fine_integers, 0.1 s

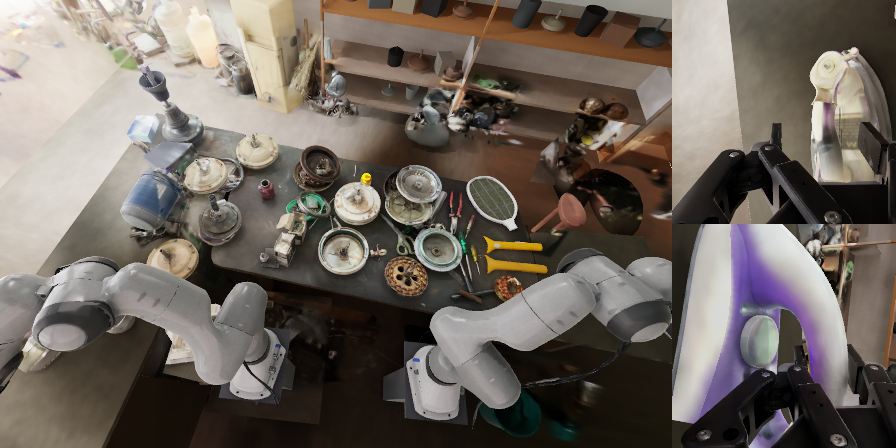R 341 -953 153, 85 5 -52, 52 -3 85, 32. L -82 1008 212, 68 21 -70, -27 -82 -50, 60. Camera -139 45 1180, 50 3 -87, 9 -100 2
34081,-95322,15319,16150,16177,9572,3224,-8191,100814,21188,-25036,6210,-9194,6029

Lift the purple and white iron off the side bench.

33987,-94986,16010,16169,16203,9562,3,-8194,100811,21197,-25050,6212,-9206,6003
